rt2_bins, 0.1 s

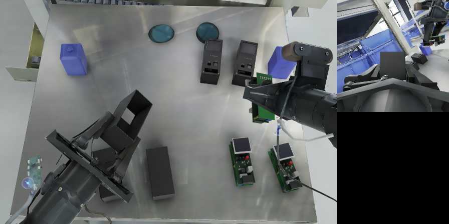R 299 -169 134, 59 26 -77, -1 95 32, 34. L 199 92 182, 83 -55 0, -47 -71 -53, 40. Camera -4 20 712, 41 -1 -91, 1 -100 2

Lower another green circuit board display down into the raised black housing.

0 124 146 140 148 139 120 255 128 128 128 128 128 128 255
